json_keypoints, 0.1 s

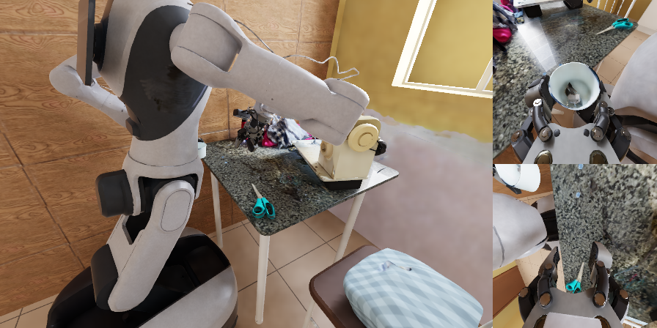R 231 -61 122, -23 41 -88, 93 -19 -33, 57. L 120 121 72, 55 -76 -35, -81 -58 0, 79. Camera -239 -666 467, 55 68 -48, 78 -63 1
{"right": {"points": [258.5, -110.5, 227.7, 195.3, -53.9, 134.5, 266.4, -68.3, 109.2]}, "left": {"points": [54.7, 212.1, 113.1, 80.4, 91.8, 71.8, 160.5, 149.6, 71.3]}}

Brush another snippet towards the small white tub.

{"right": {"points": [258.6, -110.1, 227.7, 195.4, -53.5, 134.5, 266.4, -67.9, 109.3]}, "left": {"points": [90.3, 201.5, 113.8, 120.4, 83.4, 73.3, 194.2, 137.5, 73.6]}}
